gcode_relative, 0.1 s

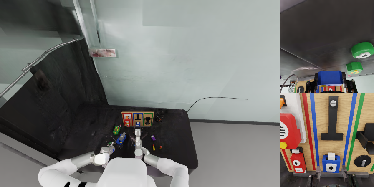R 530 -7 88, 98 11 -17, 11 -99 2, 49. L 381 148 61, 60 -19 -78, 34 94 2, 54. Camera -41 -64 1186, 67 5 -74, 8 -100 1

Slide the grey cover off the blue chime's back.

T1 G91 G1 X-14.0 Y-3.5 Z5.4 A-4.2 B2.5 C6.9 S32.0
T2 G91 G1 X4.3 Y-8.7 Z12.5 A5.2 B0.5 C-6.2 S40.0
